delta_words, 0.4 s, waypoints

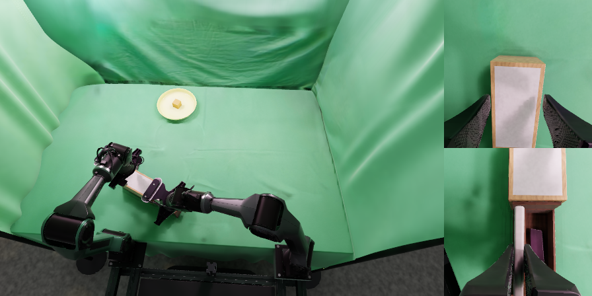R -190 942 286, -39 90 21, 47 0 88, 10. L -331 920 388, -10 99 3, 45 1 89, 63. Camera 1019, 1 88 48, 100 -1 0

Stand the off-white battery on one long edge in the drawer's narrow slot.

R left 1 down 13 away 1 tipnear 3 tipright 5 close 10 L right 0 tipaway 0 open 1
